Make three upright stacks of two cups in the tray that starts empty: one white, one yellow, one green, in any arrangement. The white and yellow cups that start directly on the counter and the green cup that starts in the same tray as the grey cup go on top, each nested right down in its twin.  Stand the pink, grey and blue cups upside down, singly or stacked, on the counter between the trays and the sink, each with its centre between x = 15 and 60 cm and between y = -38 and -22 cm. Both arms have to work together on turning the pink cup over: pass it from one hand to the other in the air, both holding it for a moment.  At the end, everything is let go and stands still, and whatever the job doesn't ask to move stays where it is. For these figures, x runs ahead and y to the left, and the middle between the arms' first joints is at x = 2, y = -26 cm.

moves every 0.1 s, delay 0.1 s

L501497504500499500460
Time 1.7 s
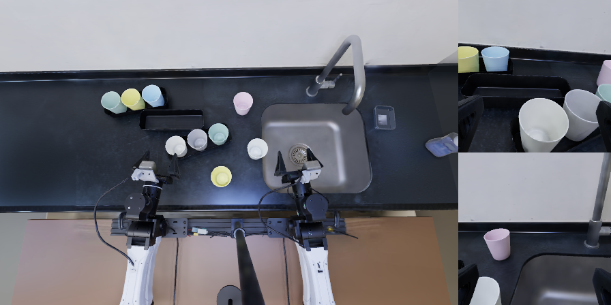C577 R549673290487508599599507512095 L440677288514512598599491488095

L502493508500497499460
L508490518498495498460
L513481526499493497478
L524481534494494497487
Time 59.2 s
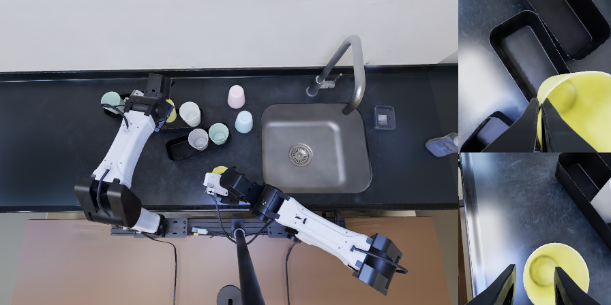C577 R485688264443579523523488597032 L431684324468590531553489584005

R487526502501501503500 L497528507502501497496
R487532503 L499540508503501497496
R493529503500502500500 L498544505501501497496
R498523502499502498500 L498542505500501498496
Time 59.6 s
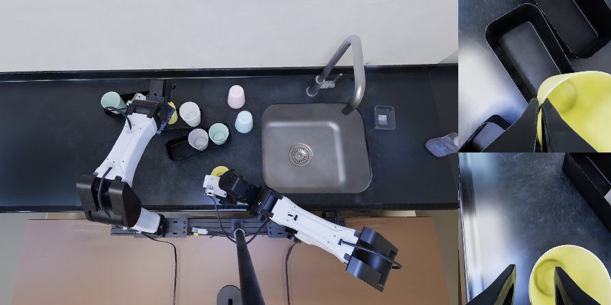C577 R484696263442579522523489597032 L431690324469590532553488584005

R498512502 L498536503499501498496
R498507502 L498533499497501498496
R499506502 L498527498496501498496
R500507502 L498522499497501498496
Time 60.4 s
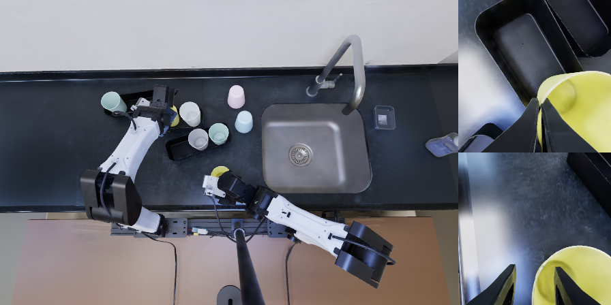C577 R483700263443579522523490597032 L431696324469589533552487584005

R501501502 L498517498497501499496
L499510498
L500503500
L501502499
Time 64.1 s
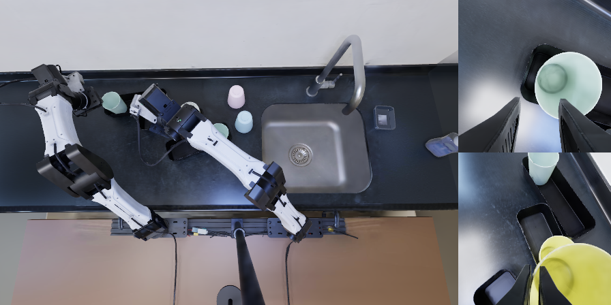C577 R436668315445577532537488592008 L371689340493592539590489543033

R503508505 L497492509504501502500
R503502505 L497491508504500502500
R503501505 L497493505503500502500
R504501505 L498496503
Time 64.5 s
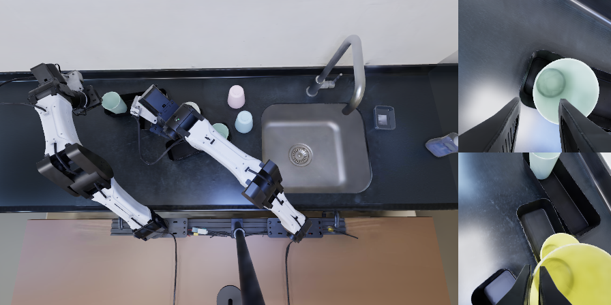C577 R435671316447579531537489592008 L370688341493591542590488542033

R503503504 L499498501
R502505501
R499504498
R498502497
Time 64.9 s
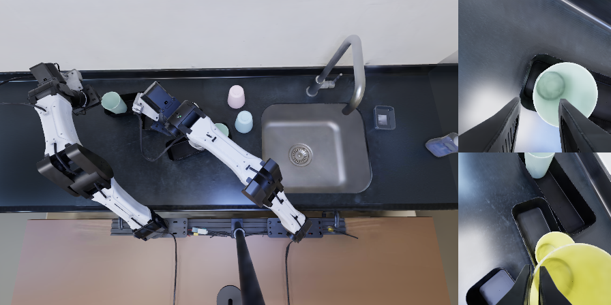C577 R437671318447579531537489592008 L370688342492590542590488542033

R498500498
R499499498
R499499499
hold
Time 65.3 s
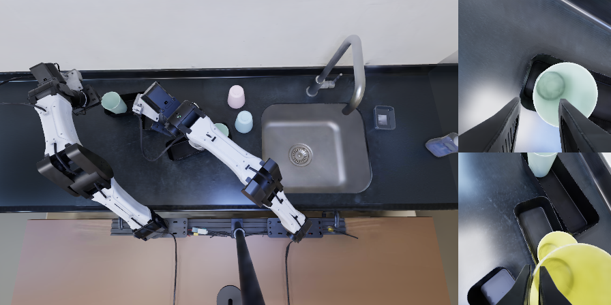C577 R437672317447579530536489593008 L370688342492590542590488542033

hold
R492500507502500503493 L498508504501500501500
R485501515504500505493 L497518510502500501500
R478510522505500506493 L496529510
R474517527506500507493 L498542508501500500500
R481527522503501504493 L503547499497500498500
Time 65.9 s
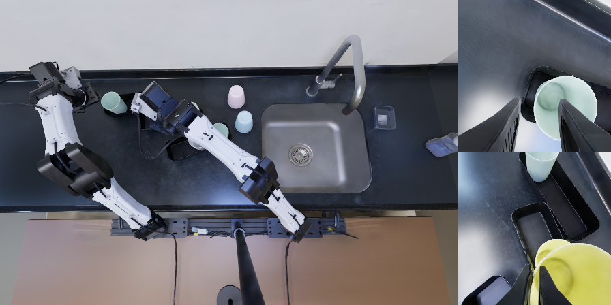C577 R433674320445578530536489593008 L368689345489588547591489541033

R487530517501501501493 L506543494495500497500
R491527514 L506528495496500497500
R492528513 L505519496497500498500
R494525511502501502493 L505516496497500498500
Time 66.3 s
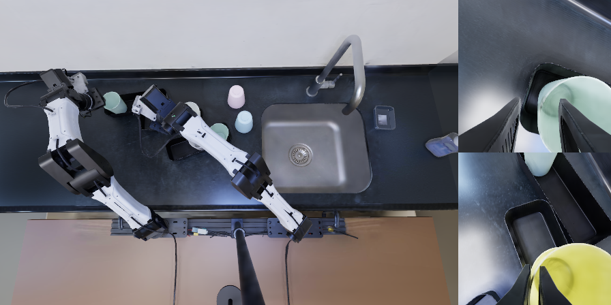C577 R429685323446579530535489593008 L368696345490589545590489541033

R497526509502501502493 L506517495496500498500
R500526506501501501493 L506517494496500498500
R502521504500501500493 L506518494496500498500
R501507505 L506516495496500498500
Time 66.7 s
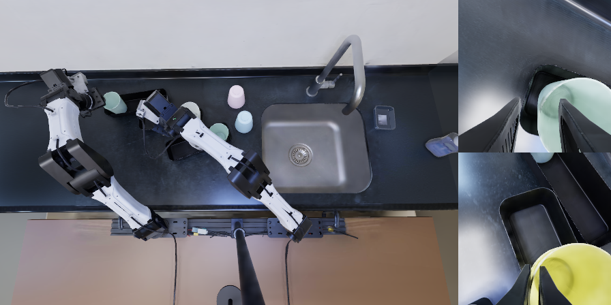C577 R429694323447580529535490593008 L368697345490589545591489541033

R501503504 L503511497497499498500
R502503504 L501505498
R502503504 L500502498
R503503503
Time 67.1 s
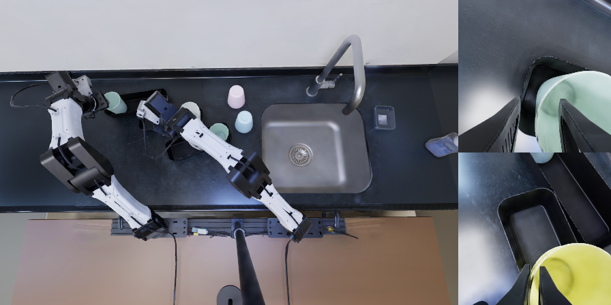C577 R429695324446579529535489593008 L369701344492590543591488541033

R503503503
R503503502
R504503501
R505503499
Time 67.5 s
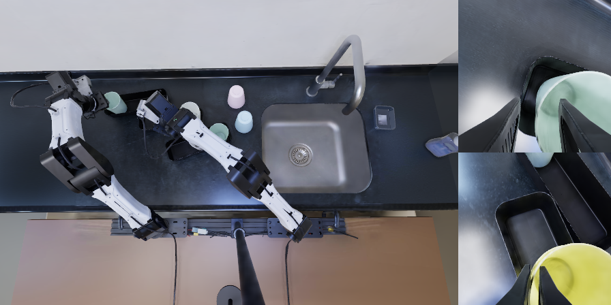C577 R428695324445577531536489593008 L369701344492590543590488541033

R505503499
R505503499
R505503499
R504503499
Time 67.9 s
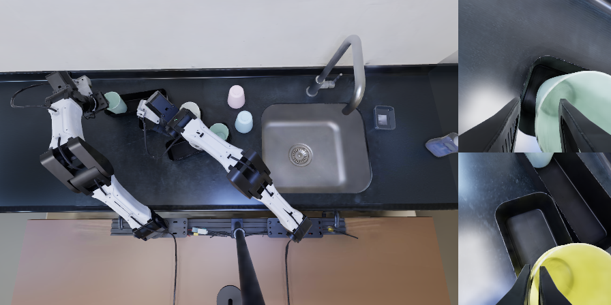C577 R428695325444577531536489593008 L369701344492590543590488542033

R504502499499501498526 L500499499500500500467
R504502499499501498526 L500499499500500500467
R505492499498502497520 L500498499500500500487
R502476501 L500498499
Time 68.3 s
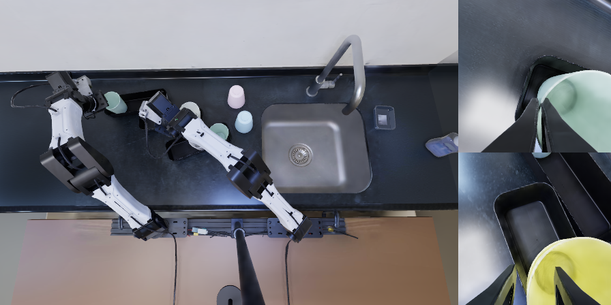C577 R430697324447580529536490593032 L369701344492590543590488542005

R507454502501516502500 L500498499
R515442503502530504500 L500498499
R536448488499548500500 L501490496499501500496
R551446475500560498500 L503481493498501499496
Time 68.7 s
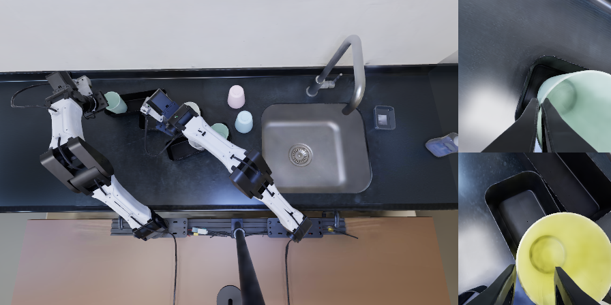C577 R436693324456584533550492587032 L369701344492590543590488542005

R555454458498565496500 L506466489496501498496
R554466452498566495500 L508451486495501497496
R545490459496561496500 L503435496500500500496
R538505468496555496500 L500428503504500503496
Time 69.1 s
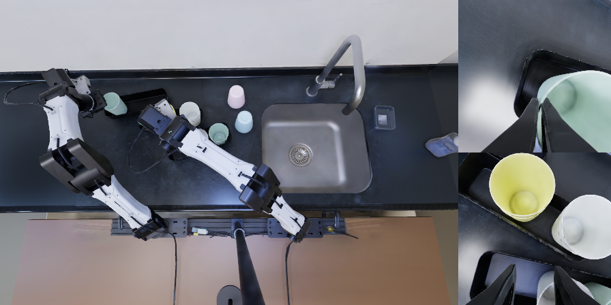C577 R451683311486589544588491547032 L371695341495592538590488543005

R520509484500536498500 L514440501507500505496
R504518494501518498500 L529454496509501505496
R497517498502507497500 L554477483507502503496
R494512498503503497500 L567483482509503504496
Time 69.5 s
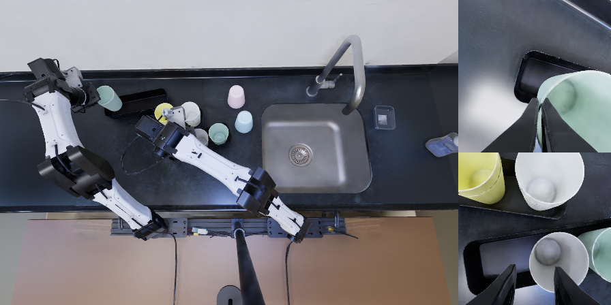C577 R458685306502591541598491516032 L376684339493592539590489542005

R494507499504501498500 L568487482509504504496
R494504499504501498500 L562489485510503504496
R494503499504500498500 L543489491509502503496
R493501499504500499500 L528489495507502503496
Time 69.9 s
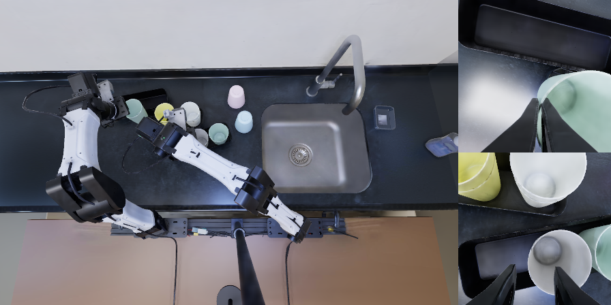C577 R458687306504591541598490514032 L401687328497593537593488535005

R493501499504500499500 L510484504508500503496
R494501500 L502483508508499503496
R496499502 L498482509508499502496
R497497504 L499481509508499502496
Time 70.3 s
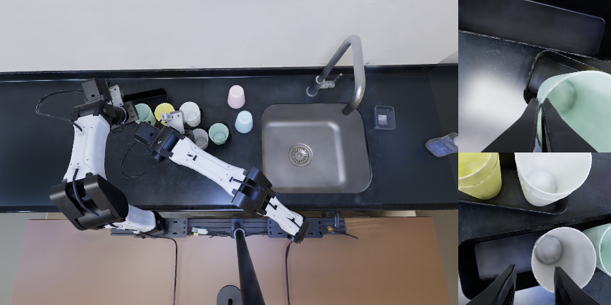C577 R457688305506590543598487514032 L406688326497593537593489534005

R498496503 L499481508508500502496
R498496502 L499481508508500502496
L499484507507500502496
L500490505505500501496
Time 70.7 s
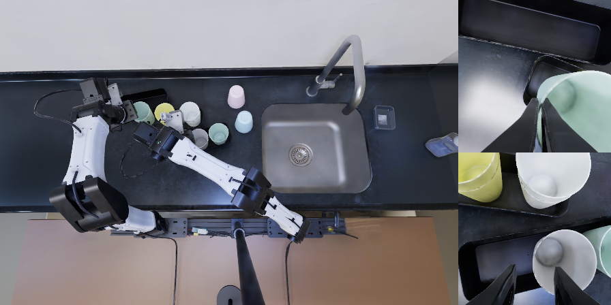C577 R457688305506590544598487514032 L406685327496591541593489534005

L500497503
hold
hold
hold
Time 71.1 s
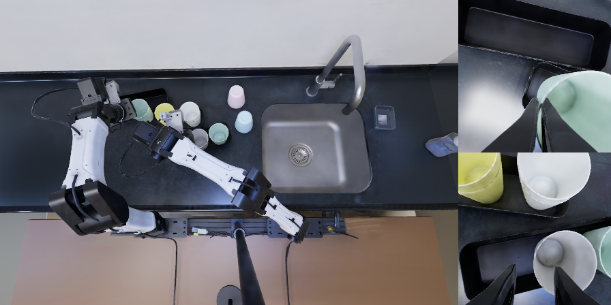C577 R457687306505590544598488514032 L406683328495590544593488534005

hold
R499511505500500501500 L500509502
R498521510501500503500 L499517505
R498533510 L498527508
R499538509 L497535510501500501496
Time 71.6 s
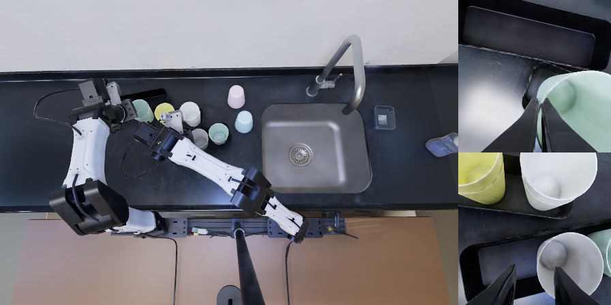C577 R456693306506590544598487514032 L406686328495589545593488534005

R500526507500499502500 L498541507500500500496
R502517505500499502500 L499545503497500500496
R502510503 L500537501496500499496
R503506501 L500529500496500499496
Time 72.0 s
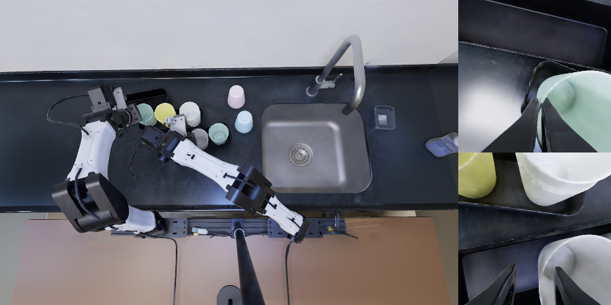C577 R457700307506590544598487513032 L406695328495589544593488534005

R502500502 L499520500497500499496
R502499502 L499516501497500499496
R503499501 L499515501497500499496
R503499501 L499515500496500499496
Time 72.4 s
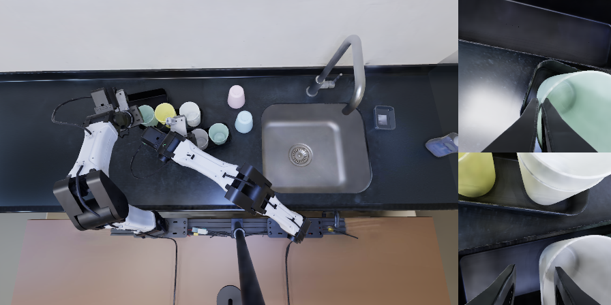C577 R457702307505590544598488513032 L406697328495589545593488534005

R503498500 L499515499496500499496
R501495500 L499515499496500499496
R499494499 L499512499497500500496
R498492499 L499506500
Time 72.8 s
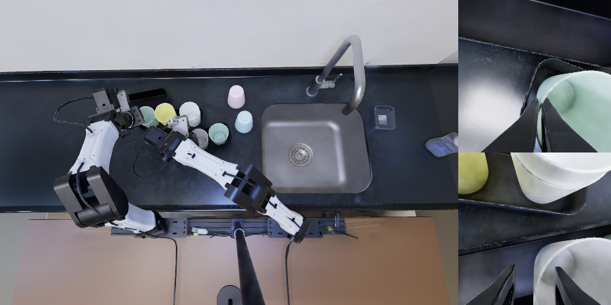C577 R458704307507590543598486514032 L406700328496591542593488534005

R498491499
R498492500
R499495500
hold
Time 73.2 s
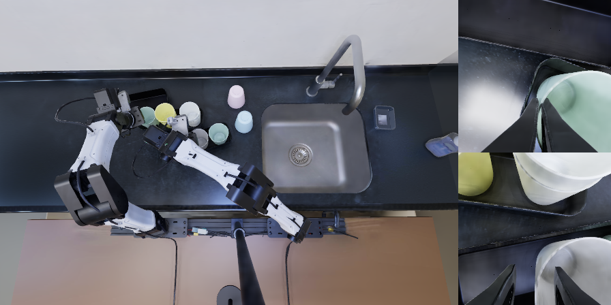C577 R458701307505590543598488514032 L406701328496591542593488534005

hold
hold
R500500500500500499467 L500500499500500500540
R500500500500500499467 L500500499500500500540
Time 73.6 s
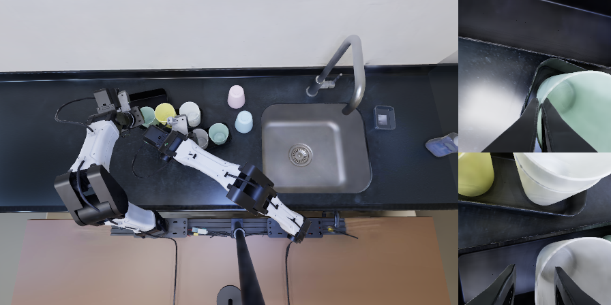C577 R458701307504590543598488514023 L406700328496591542593489534011

R500500500500500499487 L501500499500500500540
R500501500500500499495 L501500499499500500540
R500501500500500500495 L503491496498500498540
R499501500500500500495 L506483493496501496525
